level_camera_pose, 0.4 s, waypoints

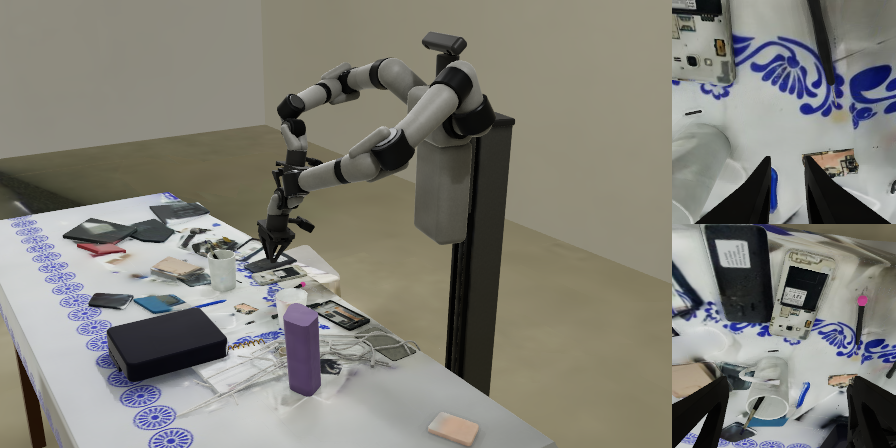R -130 634 1974, -15 98 -12, 68 1 -74, 74. L -173 751 1796, -17 98 7, 53 15 -83, 19. Camera 865, 0 34 94, 100 0 0
R468659743485598488568501426074 L457688699483598507553515417019

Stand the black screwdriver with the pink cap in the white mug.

R468659743485598488568501426075 L463695696517596522576501435020
